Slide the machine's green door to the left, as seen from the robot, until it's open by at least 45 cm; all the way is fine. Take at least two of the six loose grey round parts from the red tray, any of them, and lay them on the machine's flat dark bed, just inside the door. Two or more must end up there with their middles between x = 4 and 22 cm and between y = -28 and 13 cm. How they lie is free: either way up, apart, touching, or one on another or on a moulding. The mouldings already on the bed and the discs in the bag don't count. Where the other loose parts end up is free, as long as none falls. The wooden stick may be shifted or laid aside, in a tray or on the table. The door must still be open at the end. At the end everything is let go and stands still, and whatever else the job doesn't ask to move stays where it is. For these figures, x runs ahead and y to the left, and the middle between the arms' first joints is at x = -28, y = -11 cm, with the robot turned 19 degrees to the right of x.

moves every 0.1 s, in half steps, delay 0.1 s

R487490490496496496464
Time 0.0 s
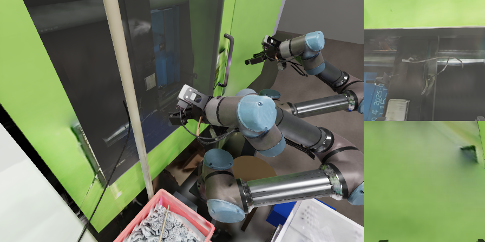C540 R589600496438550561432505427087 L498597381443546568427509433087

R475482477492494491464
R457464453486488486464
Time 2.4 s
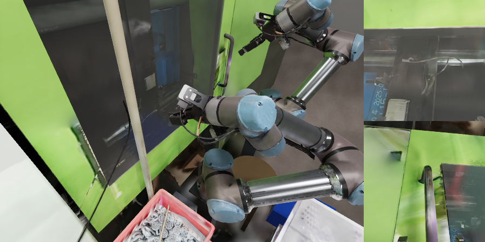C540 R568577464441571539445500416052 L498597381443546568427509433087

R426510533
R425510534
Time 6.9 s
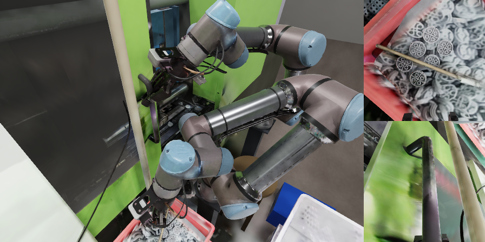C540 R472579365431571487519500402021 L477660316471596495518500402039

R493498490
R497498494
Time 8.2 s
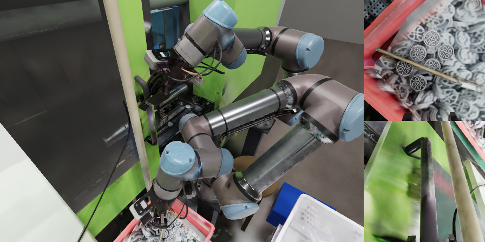C540 R471579363431571486520500402036 L479663316474596496519501402039

R594432554500508500500 L571602507506494469500
R618442589500514500500 L581610508506494466500
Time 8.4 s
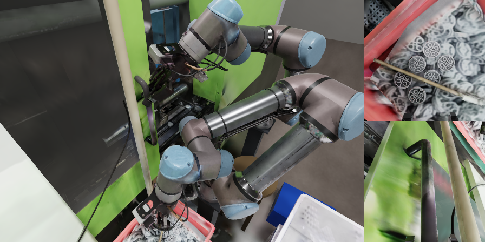C540 R475575364431571486520500402037 L482667316479598496520501402039

R634454621500522500500 L588614510506494463500
R642468646500526500500 L579604510506494466500
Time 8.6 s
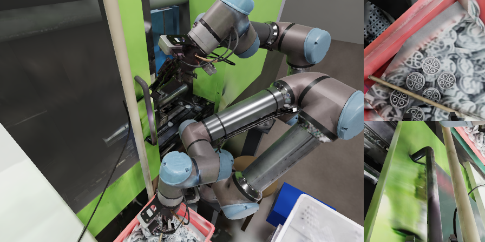C540 R481571368431571488518500402038 L486674317485599497521501402039

R648480661500530500500 L572594508505494470500
R649488670500532500500 L551578506505496479500
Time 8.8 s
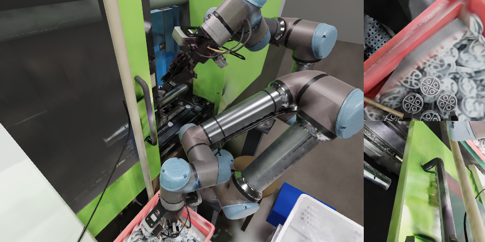C540 R489569376430571491513500401038 L491680318493600499522500403039

R650492675500534500500 L534564503503496486500
R650494675501534501500 L518548502502498493500
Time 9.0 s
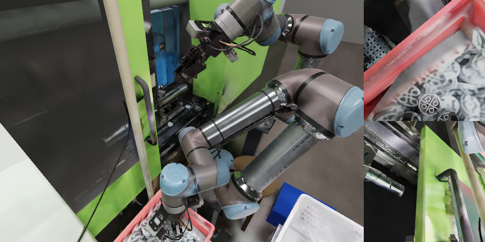C540 R501568388430571497505500400038 L496686318499600500523500403039

R652494676501534501500 L510536502
R652496676501534501500 L506524500
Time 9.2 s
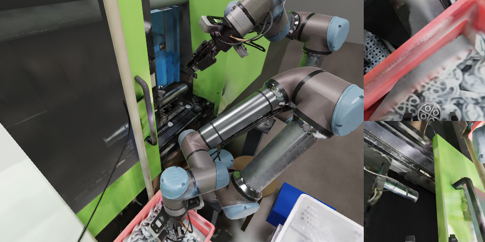C540 R507567396430571500500500400038 L496689318500600500524500403039

R652498676500536500500 L503514500
R639500660500534500500 L501508499
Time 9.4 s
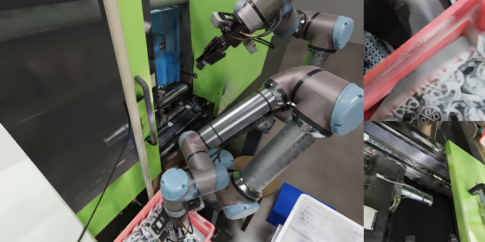C540 R516567406430571505493500400038 L497690318500600500524500403039

R628500646500530500500 L500504500
R603502617500524500500
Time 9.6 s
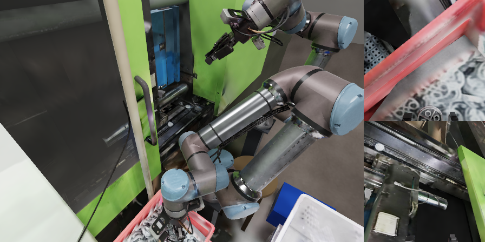C540 R525566416430571510486500401038 L497691318500600500524500403039

R584502595500520500500
R556502563500514500500
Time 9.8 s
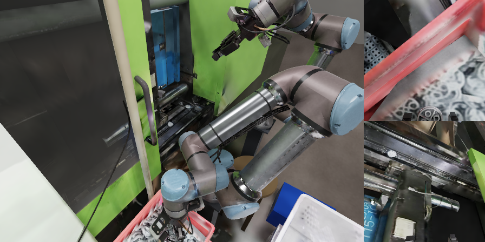C540 R532566424431571514480500402038 L497691318500600500524500403039

R535502542500510500500
R518502524
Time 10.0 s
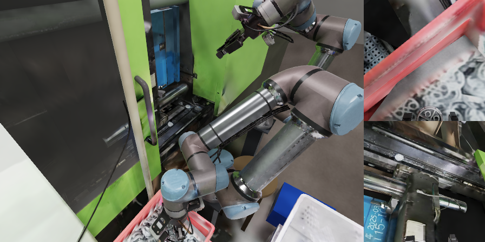C540 R536566428431571516477500403038 L497691318500600500524500403039

R510502513
R506502509
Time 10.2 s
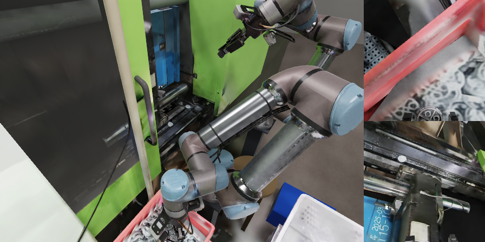C540 R537566429432571517476500403038 L497691318500600500524500403039

R503502506
R501502504
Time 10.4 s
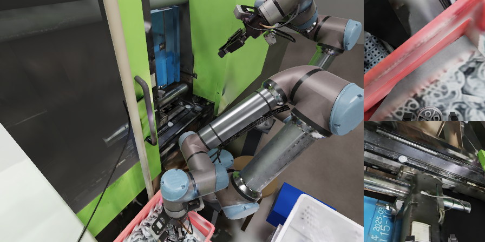C540 R537566430432571517476500403038 L497691318500600500524500403039

hold
hold
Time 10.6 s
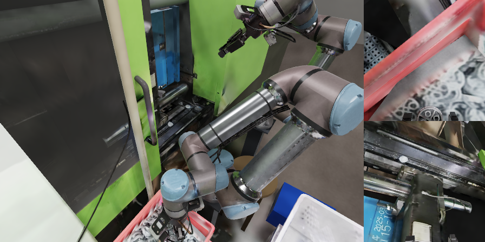C540 R537566430432571517475500403038 L497691318500600500524500403039

hold
hold
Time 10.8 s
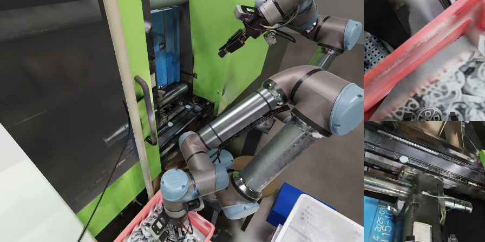C540 R537567430432571518475500403038 L497691318500600500524500403039

hold
L500502500
L503504500
L503506500
L503506500
L503508500
L501508501
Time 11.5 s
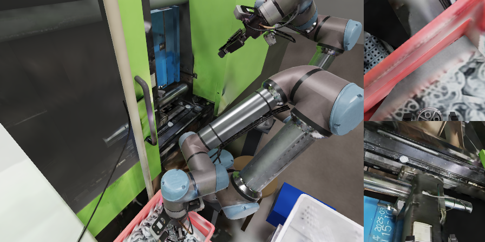C540 R537567430432571518475500403038 L497691318500600500524500403039

L501508501
L501508501
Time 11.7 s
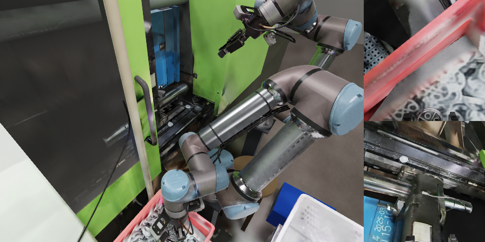C540 R537567430432571518475500403038 L497692318500600500524500403039

L501508501
L501508501
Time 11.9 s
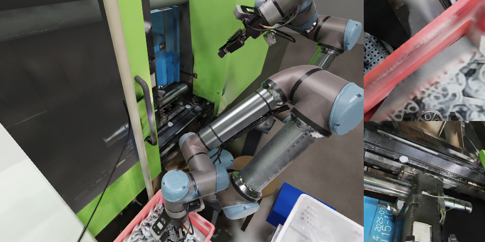C540 R537567430432571518475500403038 L497692318500600500524500403039

L501508501
L501506501
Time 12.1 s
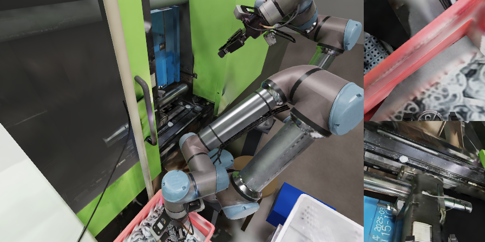C540 R537566430432571518475500403038 L497693318500600500524500403039

L501508501
L501508501
